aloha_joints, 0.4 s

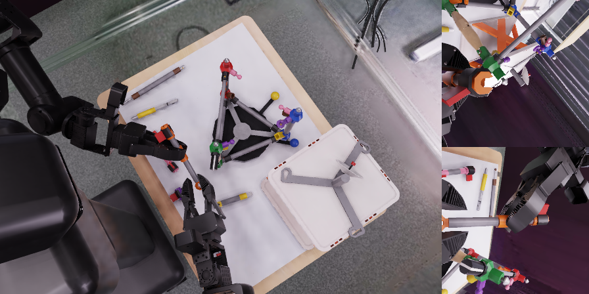R joints -33 -75 78 -129 -23 -13 5, 291 -38 198, 30 92 -25, 92 -22 32, 26. L joints -37 71 -105 -143 72 -40 19, 297 36 242, 70 -70 -12, -38 -51 77, 19. Camera 270 -193 1102, 13 21 -97, 85 -53 0
[-0.643, 1.236, -1.838, -2.500, 1.264, -0.706, 0.330, 0.20, -0.573, -1.312, 1.355, -2.250, -0.405, -0.231, 0.094, 0.28]

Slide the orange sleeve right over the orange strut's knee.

[-0.643, 1.236, -1.838, -2.500, 1.264, -0.704, 0.330, 0.00, -0.561, -1.395, 1.357, -2.255, -0.410, -0.314, 0.107, 0.30]
